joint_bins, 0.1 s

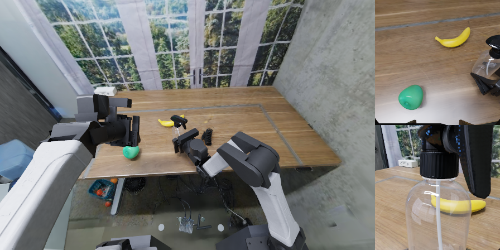R joints 37 131 58 70 8 0, 461 68 42, 87 48 -6, 49 -87 2, 59. L joints 1 73 70 -42 8 8, 333 241 219, 71 -13 -69, -17 -98 1, 60. Camera -3 49 637, 69 -5 -72, -7 -100 0

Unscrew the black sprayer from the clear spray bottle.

123 128 124 128 100 128 62 132 131 131 122 147 147 207
